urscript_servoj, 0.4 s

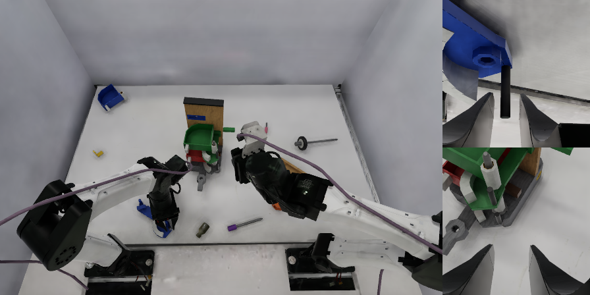R joints 61 64 52 -17 32 18, 236 -52 232, 83 39 -40, 41 -91 -2, 26. L joints -39 85 46 -60 6 -55, 104 162 42, -17 1 -98, 28 -96 -6, 20. Camera -109 9 852, 53 -2 -85, -2 -100 1
servoj([1.0613, 1.1131, 0.9130, -0.2945, 0.5644, 0.3082]) # right
rq_move(183) # right
servoj([-0.6881, 1.4853, 0.8068, -1.0408, 0.1019, -0.9607]) # left
rq_move(199) # left

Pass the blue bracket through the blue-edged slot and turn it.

rq_move(182) # right
servoj([-0.6881, 1.4719, 0.7953, -1.0331, 0.1019, -0.9607]) # left
rq_move(216) # left
